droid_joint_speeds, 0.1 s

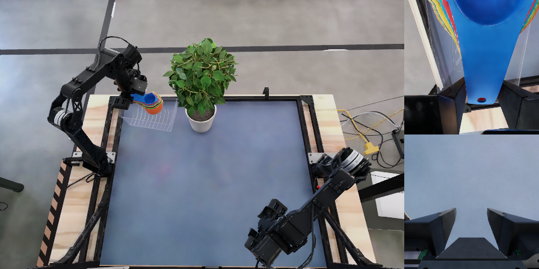R joints 44 110 86 -64 19 -100, -214 -155 107, 22 25 -94, 81 -59 3, 46. L joints 65 97 83 -76 -1 75, 276 336 152, 0 -1 -100, -99 17 0, 32. Camera -292 27 1025, 42 1 -91, 1 -100 -1

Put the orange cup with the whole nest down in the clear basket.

[0.00, 0.00, 0.00, 0.00, 0.00, 0.00, 0.42, 0.02, 0.04, -0.42, 0.46, 0.00, 0.02, 1.00]
